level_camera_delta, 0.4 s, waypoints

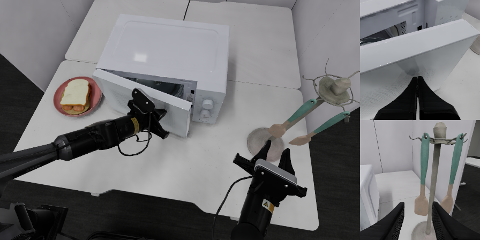R 237 469 142, 49 12 86, 87 -1 -49, 39. L -58 575 299, 56 60 57, 72 0 -70, 0. Camera 783, 0 90 43, 100 0 0

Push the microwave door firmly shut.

R500500500500500500501 L513501527505487496500
